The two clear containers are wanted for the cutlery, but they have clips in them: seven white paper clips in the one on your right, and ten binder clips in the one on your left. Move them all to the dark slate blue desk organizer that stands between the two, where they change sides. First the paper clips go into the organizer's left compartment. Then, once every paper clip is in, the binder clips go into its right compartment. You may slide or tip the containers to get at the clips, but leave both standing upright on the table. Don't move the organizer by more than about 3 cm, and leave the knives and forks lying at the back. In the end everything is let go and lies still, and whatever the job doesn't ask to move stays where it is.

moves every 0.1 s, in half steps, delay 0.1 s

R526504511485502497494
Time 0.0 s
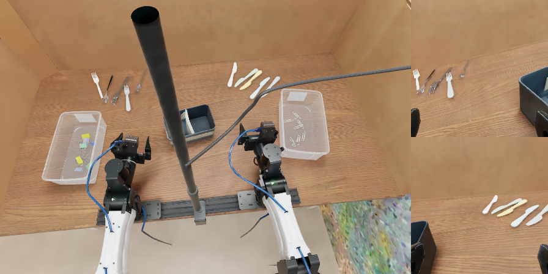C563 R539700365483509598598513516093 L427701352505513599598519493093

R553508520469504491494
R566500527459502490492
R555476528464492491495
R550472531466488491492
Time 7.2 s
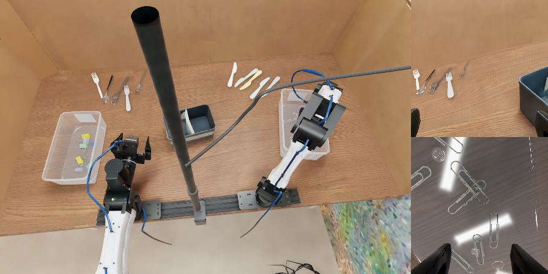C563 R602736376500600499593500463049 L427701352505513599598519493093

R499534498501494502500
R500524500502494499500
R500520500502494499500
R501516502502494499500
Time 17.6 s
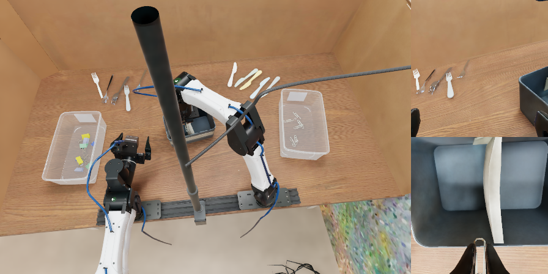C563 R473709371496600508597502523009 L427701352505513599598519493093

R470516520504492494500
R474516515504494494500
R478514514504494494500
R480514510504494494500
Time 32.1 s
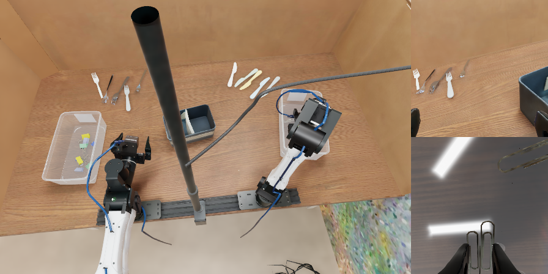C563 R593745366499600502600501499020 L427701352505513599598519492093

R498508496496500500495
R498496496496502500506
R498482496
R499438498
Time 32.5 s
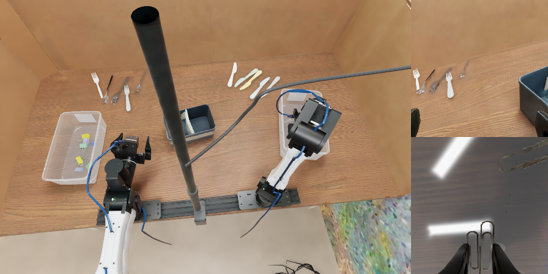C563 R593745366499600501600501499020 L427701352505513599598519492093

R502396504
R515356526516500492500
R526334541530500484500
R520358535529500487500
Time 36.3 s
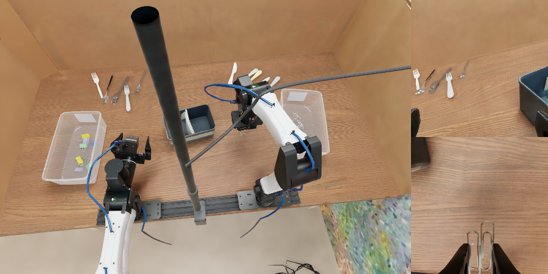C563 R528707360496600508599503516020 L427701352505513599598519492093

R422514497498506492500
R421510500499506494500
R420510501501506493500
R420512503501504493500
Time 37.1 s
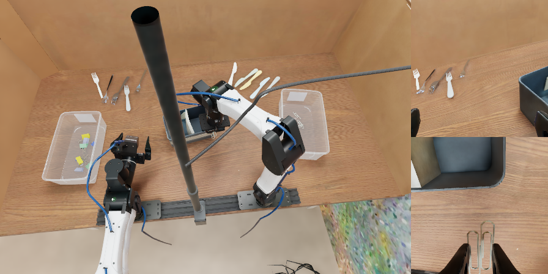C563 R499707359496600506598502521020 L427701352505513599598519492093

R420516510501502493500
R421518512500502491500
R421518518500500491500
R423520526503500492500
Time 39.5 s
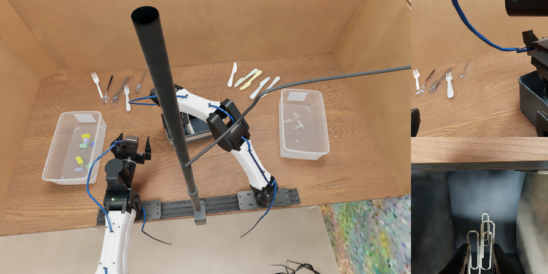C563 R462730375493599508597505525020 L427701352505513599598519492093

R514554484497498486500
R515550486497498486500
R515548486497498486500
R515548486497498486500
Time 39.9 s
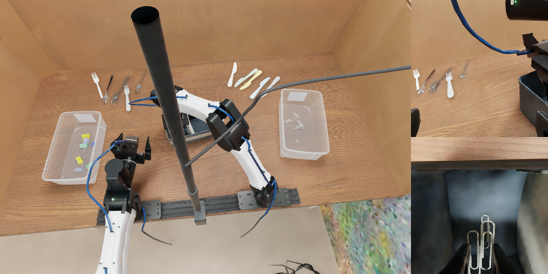C563 R462731375494599508597504525020 L427701352505513599598519492093

R511540487496500488500
R505522493498500492500
R502506499
hold
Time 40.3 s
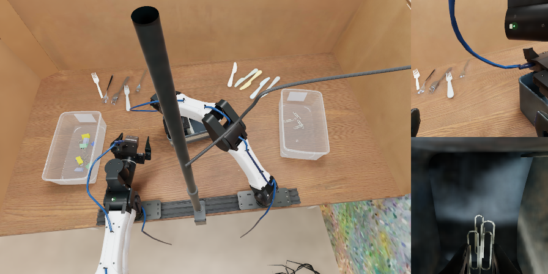C563 R464737373499600506597499526020 L427701352505513599598519492093

hold
hold
hold
R500498500500500500514
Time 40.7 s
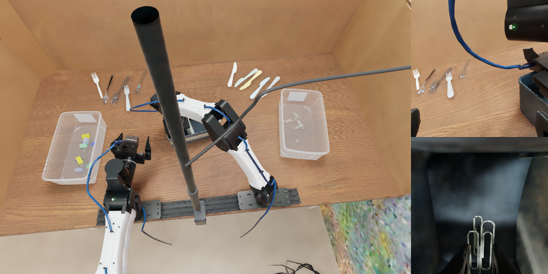C563 R464737373500600507597498526020 L427701352505513599598519492093

R498498501501500502510
hold
hold
hold
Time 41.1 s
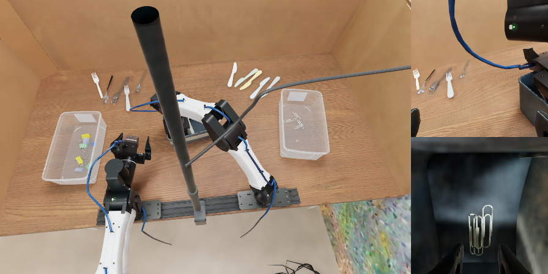C563 R464737373500600507597498526030 L427701352505513599598519492093

hold
hold
R500454500
R500410500
R492384506
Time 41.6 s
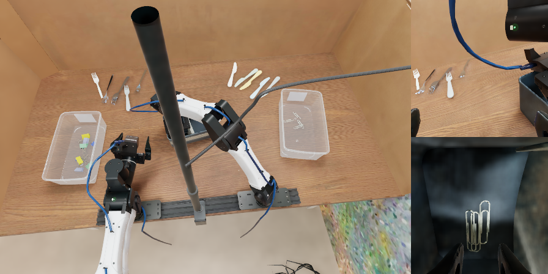C563 R466736372503600504597496526030 L427701352505513599598519492093

R477374516508500512500
R495384516508506512500
R509390518508510512500
R539412518505520511500
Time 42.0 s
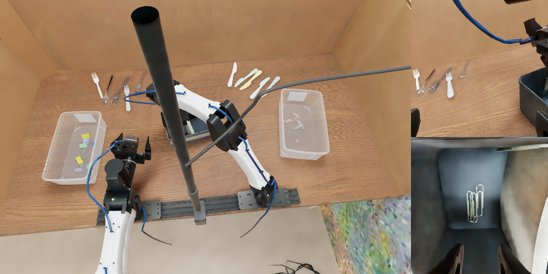C563 R466721372504600503597495525030 L427701352505513599598519492093

R558418524508528512500
R580434529507536510500
R592456522504538507500
R594474517500538504500
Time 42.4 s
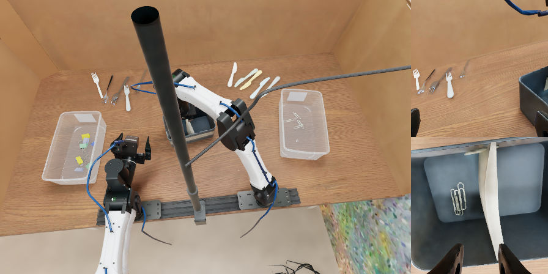C563 R475713374503600505599496512030 L427701352505513599598519492093

R590480517500538504500
R590478517501538506500
R587476516502538508500
R587476516502538508500
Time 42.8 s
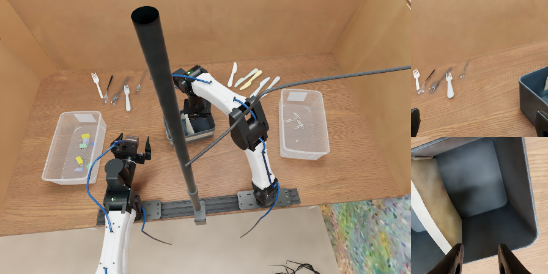C563 R490713377505600502600495493030 L427701352505513599598519492093

R587478516502536508500
R586482514502536508500
R586482514502536508500
R585482512501536506500
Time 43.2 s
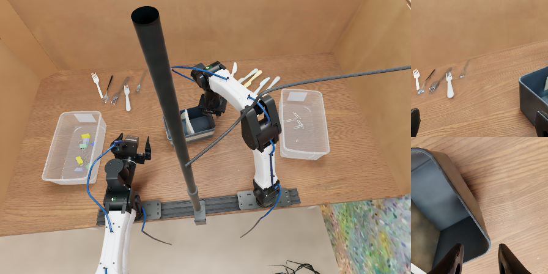C563 R504712379505600501596495474030 L427701352505513599598519492093

R585482512503536505500
R585484512504536507495
R585482512504536507495
R585482512504536507500
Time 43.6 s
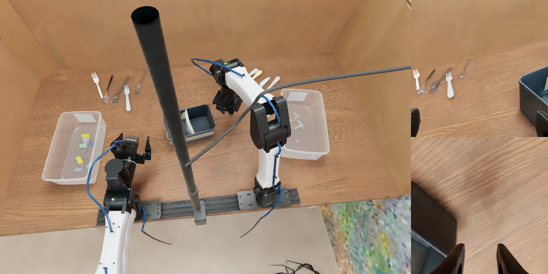C563 R518712382505600499589495456026 L427701352505513599598519492093

R585484512504534507500
R586484510503534505500
R584484511503534505500
R584484511503534505500
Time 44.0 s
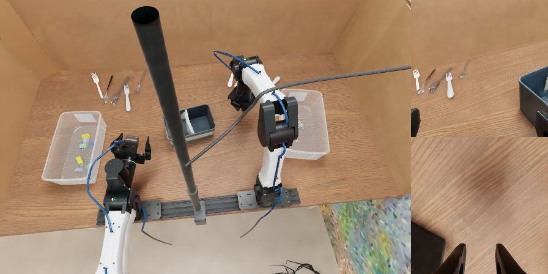C563 R531712384504600498581496441025 L427701352505513599598519492093

R586484510504536507500
R585484512504534507500
R583484513503534505500
R583484518503534505500
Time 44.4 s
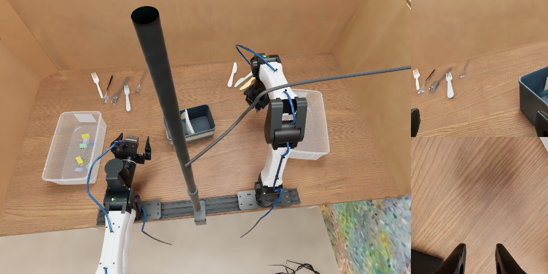C563 R547712386502600497566496425025 L427701352505513599598519492093

R582486523505534504500
R584492524503536505500
R585492521503536505500
R585492521503536505500
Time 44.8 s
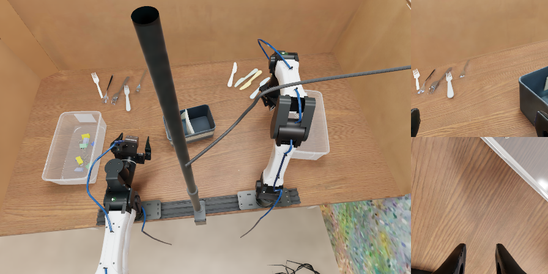C563 R561711388500600496551497414025 L427701352505513599598519492093

R587492520503536505495
R588492522503536505495
R586494523505534504500
R585504521505534504500
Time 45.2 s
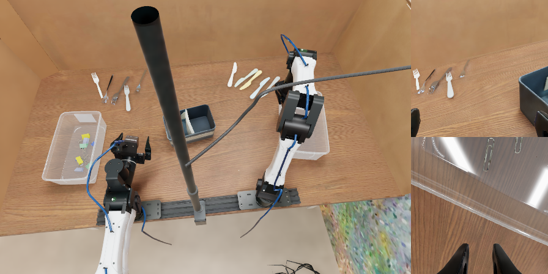C563 R575712391498600496534496406021 L427701352505513599598519492093

R582512519505534504500
R569534516503534505500
R558550513503532505500
R536562513505522504500
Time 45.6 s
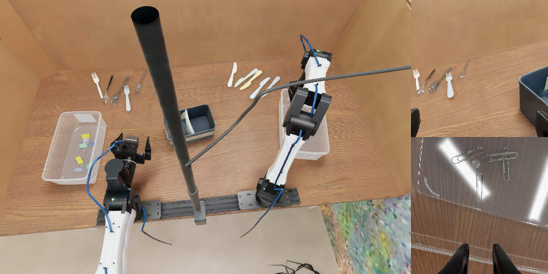C563 R587716393497600496517497402021 L427701352505513599598519492093

R518562504502514504500
R504562491498508505500
R502556490496504506500
R503546492496504506500
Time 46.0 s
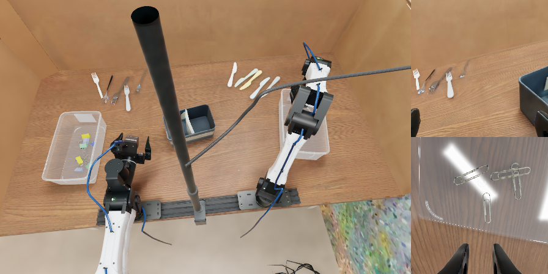C563 R590725395497600499511499401021 L427701352505513599598519492093

R505534493498504505500
R505530493
R504526491
R504526491
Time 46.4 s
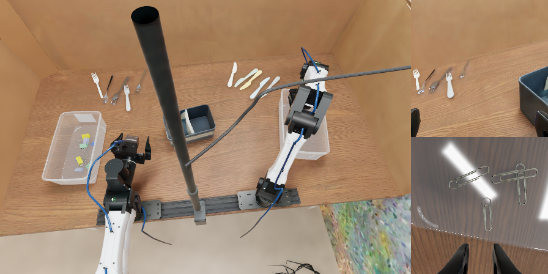C563 R590730395497600499511499401021 L427701352505513599598519492093

R504528491
R505528493
R505528493
R504522491
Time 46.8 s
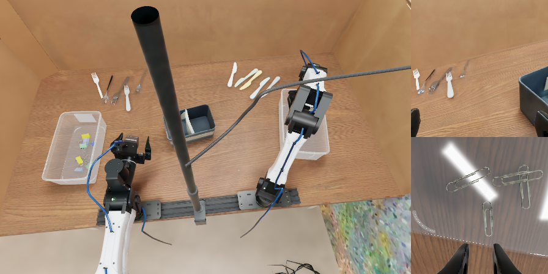C563 R590733395497600499511499401021 L427701352505513599598519492093

R504516491
R505512493
R506510495
R506510495
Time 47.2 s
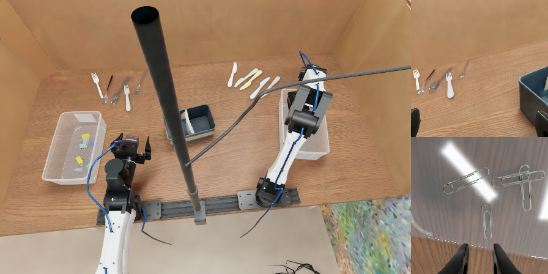C563 R590734395496600498511499401021 L427701352505513599598519492093

R504508494
R503506496
hold
hold
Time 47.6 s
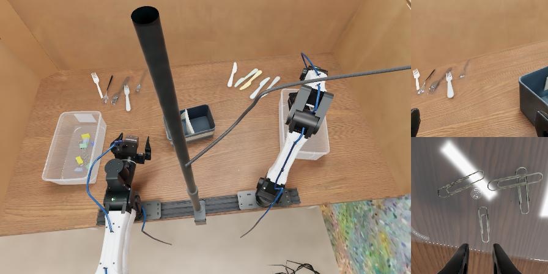C563 R590735394495600498509498400021 L427701352505513599598519492093

hold
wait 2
R501528497
R502558495
R497560486
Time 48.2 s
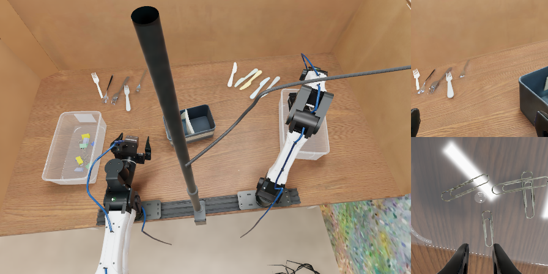C563 R591738395495600500509500400021 L427701352505513599598519492093

R494546485494500501500
R498528492
R499512498
R498506496
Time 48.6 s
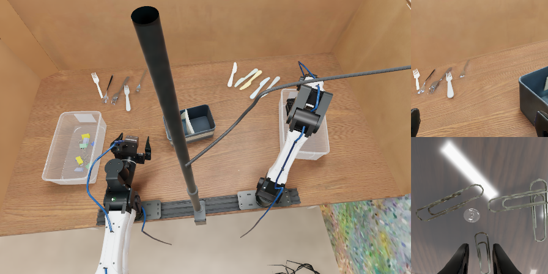C563 R591745393495600499509499400021 L427701352505513599598519492093

R498506496
R498506496
R498506496
R498506496
R498506496497498499495
R498506496497498499495
R499506494497498499492
R499506494497498499493
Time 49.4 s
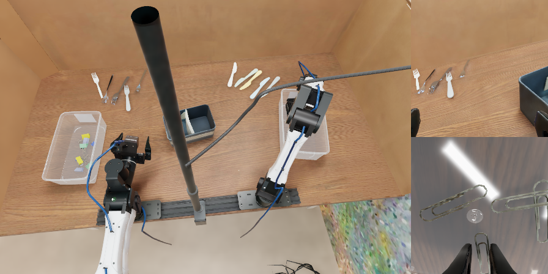C563 R591745394495600500509500400015 L427701352505513599598519492093

R500506491496498500494
R499506489495498498495
R499506489495498498495
R498506487495498498495
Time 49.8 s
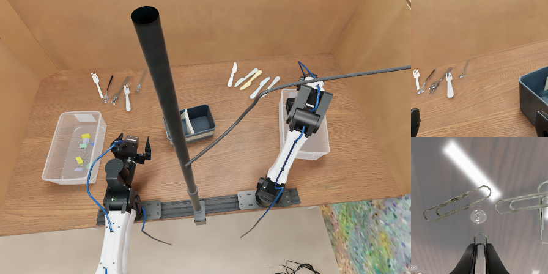C563 R591745395495600501509501400009 L427701352505513599598519492093

R499506489495498498495
R498494487495498498506
R501482488
R502438490
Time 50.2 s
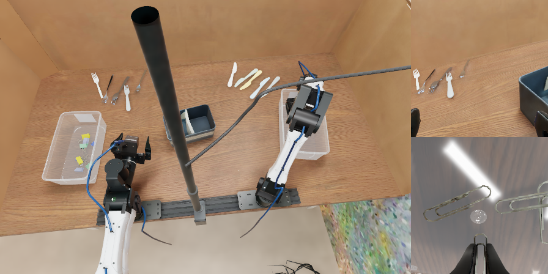C563 R591745394495600500509501400010 L427701352505513599598519492093

R501394493
R511352521510498484500
R521368545523498479500
R521352541526498471500
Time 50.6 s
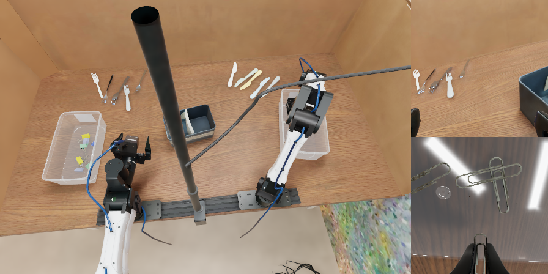C563 R590737388493599489509490401010 L427701352505513599598519492093

R510370533520498474500
R507380530519498477500
R508406529519500481500
R508426525518500486500
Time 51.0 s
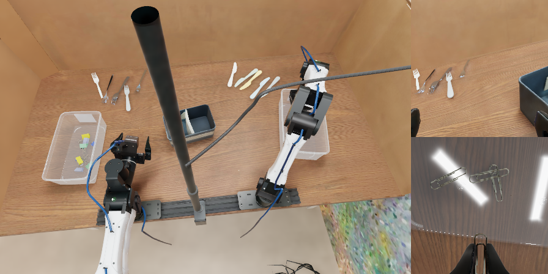C563 R591725390502600492509492401010 L427701352505513599598519493093

R506438524517500489500
R503440523518500491500
R501440524519500493500
R501440524517498494500
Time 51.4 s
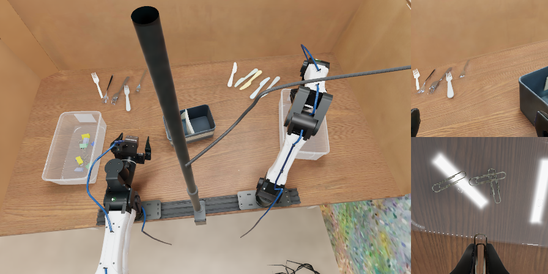C563 R591725390504600491509491401010 L427701352505513599598519493093

R502448521515498494500
R500466513510498497500
R500490504
hold
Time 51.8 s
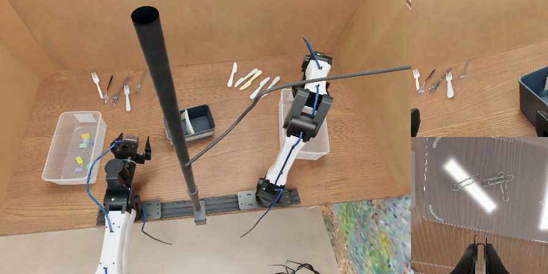C563 R592717393507600499509499400010 L427701352505513599598519493093

R498504501
R498504501
R498504501
R498504501
R498504501
R498504501
R498506501
R498506501
R500506500
R500506500
R500506500
R500506500
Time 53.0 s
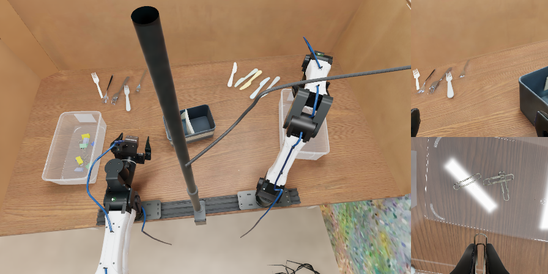C563 R592716393507600500509499400010 L427701352505513599598519492093

R500506500
R500504500
R499504498
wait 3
R486478494
R472454490
R451450487504490498500
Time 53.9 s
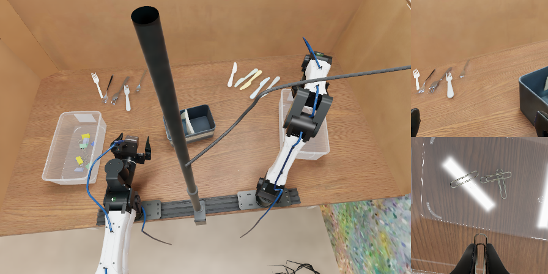C563 R590716392506600497510496401010 L427701352505513599598519492093

R436450486509482495500
R423460472507474496500
R419472465505470497500
R423484463504468498500
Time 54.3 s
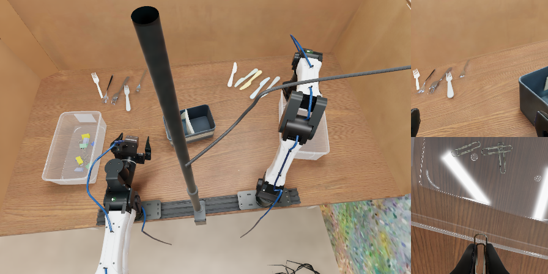C563 R579711390506600498521497402010 L427701352505513599598519492093

R424490461504468498500
R422490462504468498500
R422488462504468498500
R423490463504468498500
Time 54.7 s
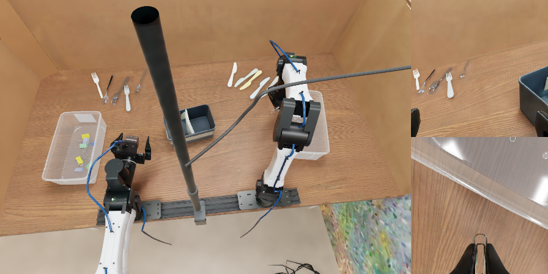C563 R565711385506600500539497408010 L427701352505513599598519492093

R424492462504468498500
R426492461504468500500
R426492461504468500500
R424494462504468500500
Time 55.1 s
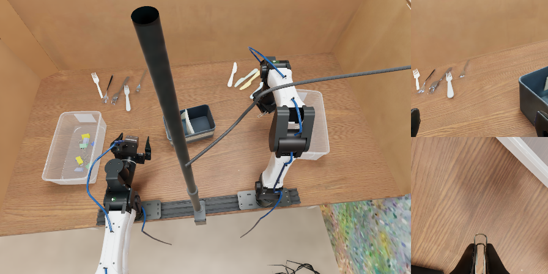C563 R552710380506600501556497417010 L427701352505513599598519492093

R424494462503468501500
R424496462502468499500
R424496462503468501500
R428496461503470501500
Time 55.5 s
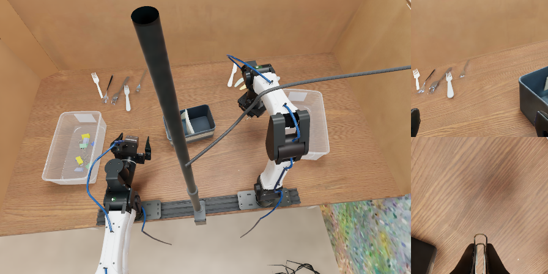C563 R538710376506600503571498430010 L427701352505513599598519492093

R428496461503470501500
R426496461503470501500
R426498461503470501500
R429498462503470501500
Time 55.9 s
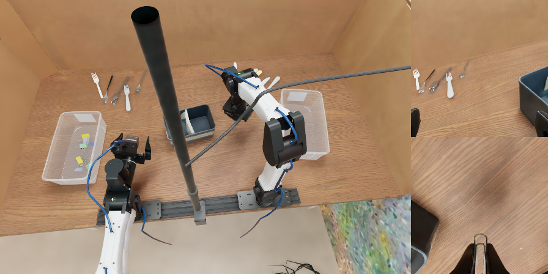C563 R524709371505600504584498445010 L427701352505513599598519493093

R430498464503470501500
R430498469503472501500
R426498475503472501500
R423498481503470501500
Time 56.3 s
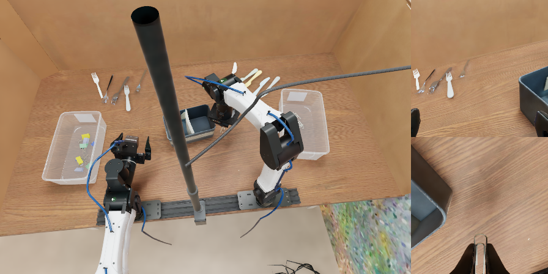C563 R511710365504600504593498462010 L427701352505513599598519493093

R420498485503470501500
R418496490503470501500
R418496493503470501500
R419496496503468501500
